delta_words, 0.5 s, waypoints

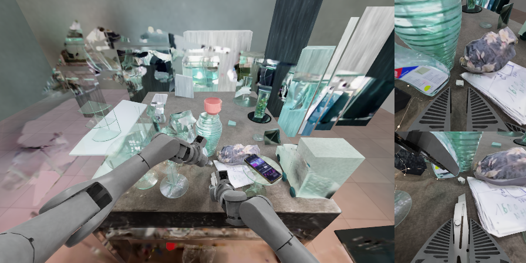R 91 705 492, -7 71 70, 99 0 10, 34. L 44 641 610, 35 76 55, 84 0 -54, 35. Base. Camera 725, 0 59 81, 100 1 0

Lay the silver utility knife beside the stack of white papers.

R left 10 up 21 near 7 tipaway 1 ccw 4 tipleft 1 close 34 L right 6 down 4 away 3 tipaway 1 tipright 1 open 1 B500500500
